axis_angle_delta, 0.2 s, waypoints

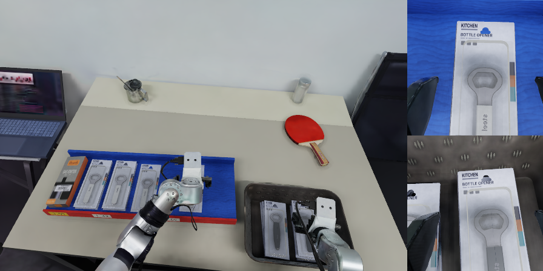R 312 -339 76, 70 -6 -71, -8 -100 0, 77. L 386 13 103, 64 3 -77, 5 -100 0, 79. Camera 23 -37 774, 63 4 -78, 9 -100 3

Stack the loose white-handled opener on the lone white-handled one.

right position: -0.2 -0.6 0.1; rotation: -0.30 0.24 -0.92 0.8; gripper: 7.7
left position: 0.0 0.0 0.0; gripper: 8.0
